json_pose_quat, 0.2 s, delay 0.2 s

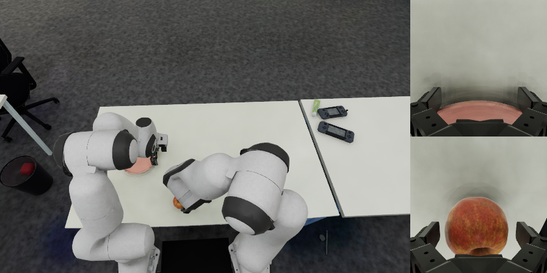R 216 51 53, 1 43 -90, -100 1 -1, 85. L 486 207 14, -1 1 -100, -100 -2 1, 85. Camera -134 -41 1138, 55 -3 -83, -5 -100 0
{"right": {"position": [0.216, 0.051, 0.053], "rotation": [0.157, -0.688, 0.692, 0.152], "gripper": 0.085}, "left": {"position": [0.486, 0.207, 0.014], "rotation": [0.000, -0.713, 0.701, 0.005], "gripper": 0.085}}

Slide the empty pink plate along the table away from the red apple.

{"right": {"position": [0.218, 0.062, 0.034], "rotation": [0.147, -0.691, 0.692, 0.148], "gripper": 0.045}, "left": {"position": [0.479, 0.281, 0.020], "rotation": [-0.001, -0.707, 0.707, 0.002]}}
